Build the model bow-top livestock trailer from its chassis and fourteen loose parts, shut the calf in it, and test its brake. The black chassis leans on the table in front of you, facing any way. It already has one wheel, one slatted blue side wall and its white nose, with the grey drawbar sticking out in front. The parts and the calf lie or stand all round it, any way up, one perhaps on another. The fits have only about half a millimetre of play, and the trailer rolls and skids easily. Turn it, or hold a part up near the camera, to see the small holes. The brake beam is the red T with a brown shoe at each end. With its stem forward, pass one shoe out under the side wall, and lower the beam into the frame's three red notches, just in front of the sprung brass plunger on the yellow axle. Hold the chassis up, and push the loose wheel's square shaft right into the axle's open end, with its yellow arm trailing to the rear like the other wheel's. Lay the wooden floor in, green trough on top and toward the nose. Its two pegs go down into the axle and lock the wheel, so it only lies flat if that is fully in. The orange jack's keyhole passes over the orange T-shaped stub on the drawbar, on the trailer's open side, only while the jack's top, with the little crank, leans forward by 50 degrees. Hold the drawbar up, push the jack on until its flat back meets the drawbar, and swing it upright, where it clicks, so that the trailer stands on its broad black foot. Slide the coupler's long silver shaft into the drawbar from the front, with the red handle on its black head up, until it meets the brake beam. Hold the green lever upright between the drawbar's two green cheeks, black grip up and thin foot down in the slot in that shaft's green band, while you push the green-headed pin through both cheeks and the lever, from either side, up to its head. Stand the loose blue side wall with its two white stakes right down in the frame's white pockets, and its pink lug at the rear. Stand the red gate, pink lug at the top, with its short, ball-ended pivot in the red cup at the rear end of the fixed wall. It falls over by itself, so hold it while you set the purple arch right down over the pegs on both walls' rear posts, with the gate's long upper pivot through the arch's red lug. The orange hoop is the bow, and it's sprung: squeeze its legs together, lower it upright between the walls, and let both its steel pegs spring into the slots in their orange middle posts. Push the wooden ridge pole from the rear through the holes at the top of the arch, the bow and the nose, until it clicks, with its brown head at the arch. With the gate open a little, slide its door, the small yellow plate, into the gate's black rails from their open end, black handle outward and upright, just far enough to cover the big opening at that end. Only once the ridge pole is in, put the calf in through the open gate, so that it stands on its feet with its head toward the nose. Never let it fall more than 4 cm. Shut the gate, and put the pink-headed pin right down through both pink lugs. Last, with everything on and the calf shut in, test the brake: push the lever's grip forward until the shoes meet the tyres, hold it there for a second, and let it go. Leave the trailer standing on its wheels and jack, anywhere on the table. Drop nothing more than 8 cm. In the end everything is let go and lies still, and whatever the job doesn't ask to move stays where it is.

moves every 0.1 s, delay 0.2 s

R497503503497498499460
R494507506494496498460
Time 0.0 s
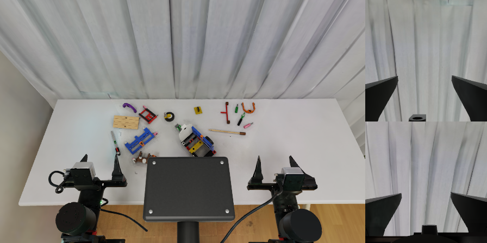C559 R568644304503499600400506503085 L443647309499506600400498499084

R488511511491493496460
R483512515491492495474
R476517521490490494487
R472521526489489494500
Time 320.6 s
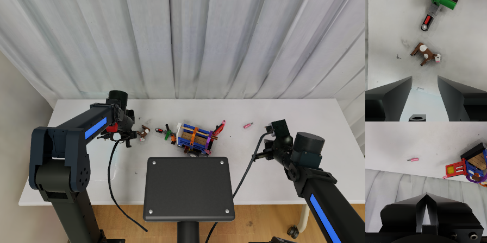C559 R573665328487565575402504479000 L452693356510595529521526406039

R504497502 L507526504480462502500
R504497501 L504522498482467504500
R503497501 L501516494485474505500
R503497501 L499513492487479505500
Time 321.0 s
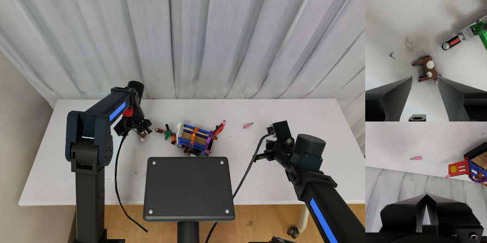C559 R574665327489564576402506481000 L457702364504599511564506423039

R503498501 L497511491490484505500
R502498501 L497510490491488504500
L496509490493493503500
L496508489494497503500
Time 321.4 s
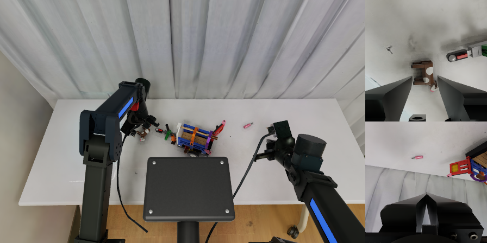C559 R574664328490563577402507482000 L458704365500600502580502440039

L496507490495498503500
L496507490495499503500
L496507490495499502500
L496507490495500502500
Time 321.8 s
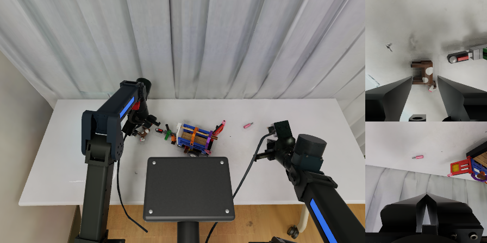C559 R575664328490563577402507482000 L458705365499600501583502444039

L497505493496500501500
L498502496
L498501498
hold
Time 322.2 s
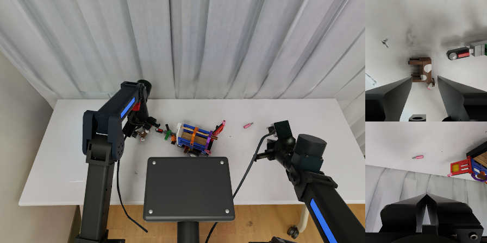C559 R575664328491563577402507482000 L457706363497600497583500444039

hold
hold
hold
hold
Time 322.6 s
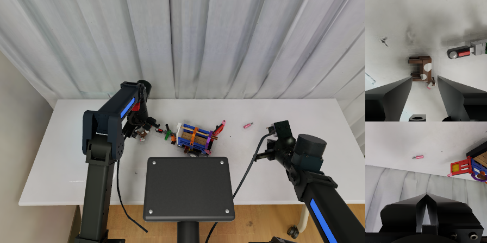C559 R575664328491563577402507482000 L457706362497600496583500444039

L500507500
L500514500
L500513500
L500511501
L501510502
L500512502
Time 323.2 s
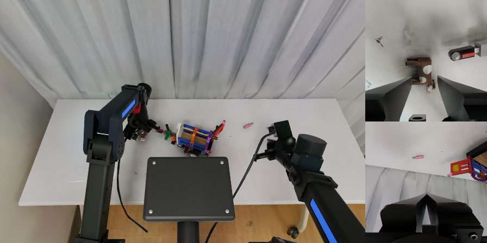C559 R575664328491563577402507482000 L457710362497600495583500444039

L500509501
L500507501
L500507501
L500508501
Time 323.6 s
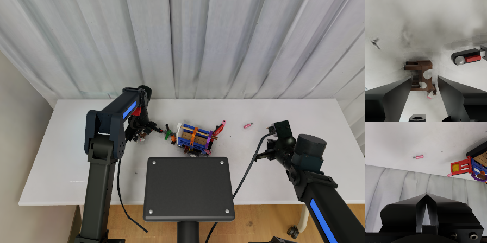C559 R575664328491563577402507482000 L457713362497600496583500444039

L500508501
L501507501
L501504501501500500460
L501502501501500500461
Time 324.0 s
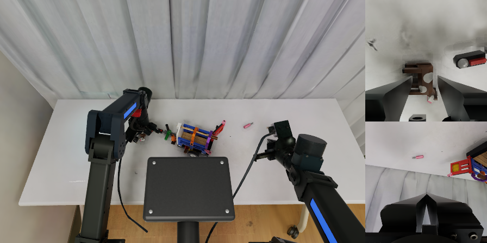C559 R575664328491563577402507482000 L457716362497600496583500444039

L501501501500500500475
L501500502501500500479
L501501501500500500479
L501501500500500500479
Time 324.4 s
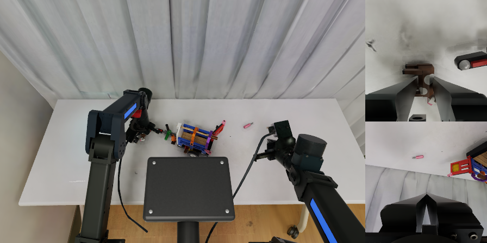C559 R575664328491563577402507482000 L457717362497600496583500444022

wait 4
R498500501500496498540 L500494500
R496500501500493496540 L500488500
R493500502500487494529 L501479499
R490501503500484492509 L502471500501501499490
R484500506501477488500 L510463500502508494490
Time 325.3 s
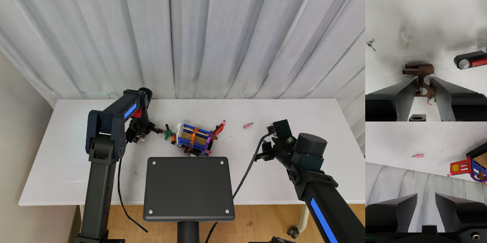C559 R574663328489562577403510478035 L457716361497600495583500444022

R478500508502471485500 L518461498503516489490
R470499512505465482500 L531455496504522485490
R465498514507462480500 L540451495505525484490
R460497516509460480500 L547448494506526484490
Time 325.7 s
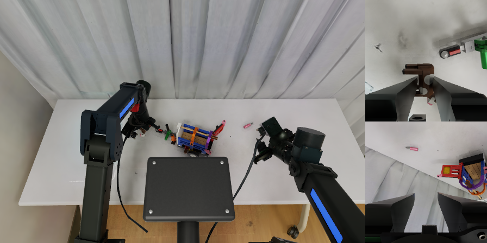C559 R569662332477563574416526452039 L461704362505600498575495435022

R457497517510460481500 L549448493507526484490
R454497518512460482500 L551450492508526484490
R454497518513460483500 L552451492508526484490
R454496518515460484500 L548458492509526484490
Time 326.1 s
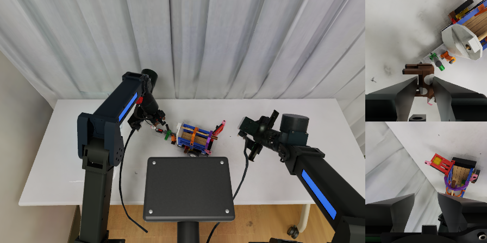C559 R554660340458562566457551425039 L479686361524597502550490414022

R453497517516460485500 L543465492509525485490
R454497516518461486500 L531476495509520487490
R455498515519461487500 L523483497508517489490
R459498513520462489500 L515490499507513491490
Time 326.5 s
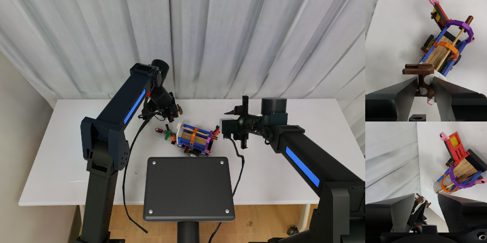C559 R536658348440560554507570429039 L497673360543590502520493402022

R462499511521462490500 L512492501506511492490
R469501507520465492500 L509494501505508494490
R474501504519468493500 L507495501505506495490
R482503500514475495500 L504497501503504497490
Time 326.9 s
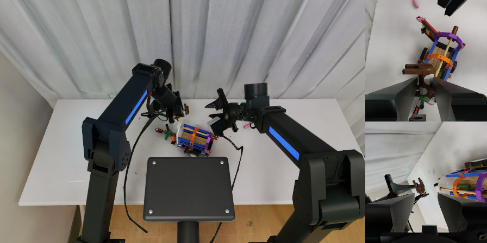C559 R521656355427556539543582464039 L502671359551586501504498400022

R486503497511480497500 L503494502503502497490
R489506497506487499500 L503492502503501498490
R489507497503491500500 L502493502
R489508497500495500500 L502492502502501498490
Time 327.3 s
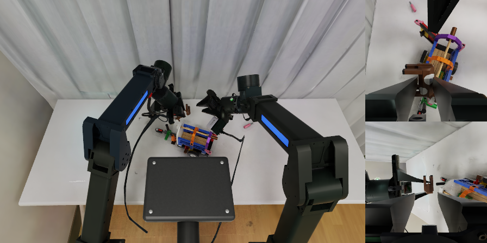C559 R515655357420553528554584496039 L503672359553585500501500400022

R490508498499497501500 L502492502502501498490
R493507498 L501494501
R497506498 L500496501
R498505496497499501500 L500498501
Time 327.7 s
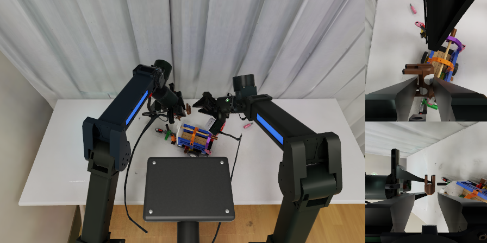C559 R512657357419553526555584502039 L504671359554584501500501400022

R498505496496499501500
R498505496496499501500
R498505495496499501500
R499504496
